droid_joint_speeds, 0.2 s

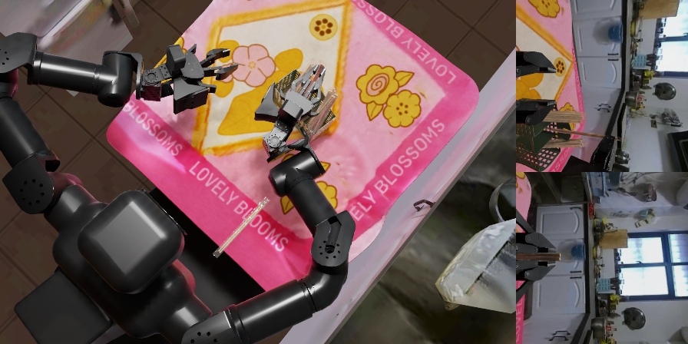R joints -84 -24 114 -93 -82 -31 -63, 631 8 293, 98 17 6, 17 -98 -5, 10. L joints -100 78 -129 -127 82 -13 27, 519 210 237, 90 -37 -21, -37 -93 4, 36. Camera 196 -193 1473, 12 12 -99, 68 -74 0

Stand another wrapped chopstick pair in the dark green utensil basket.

[0.38, 0.08, -0.04, 0.24, 0.30, -0.11, 0.01, 1.00, 0.00, 0.00, 0.00, 0.00, 0.00, 0.00, 0.00, 0.66]
